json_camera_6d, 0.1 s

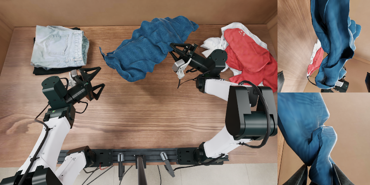R 140 -191 652, -84 -52 13, 12 -42 -90, 27. L -162 -61 642, 66 -57 49, 1 -64 -77, 95. Camera 790, 0 -31 -95
{"right": {"position": [0.140, -0.191, 0.652], "rotation": [-0.525, 0.745, -0.412, 0.117, -0.416, -0.902], "gripper": 0.027}, "left": {"position": [-0.162, -0.061, 0.642], "rotation": [-0.750, -0.513, 0.419, 0.012, -0.643, -0.766], "gripper": 0.095}}

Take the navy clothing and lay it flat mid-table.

{"right": {"position": [0.141, -0.192, 0.654], "rotation": [-0.536, 0.743, -0.401, 0.113, -0.408, -0.906], "gripper": 0.000}, "left": {"position": [-0.144, -0.085, 0.636], "rotation": [-0.735, -0.531, 0.422, -0.001, -0.621, -0.783], "gripper": 0.095}}
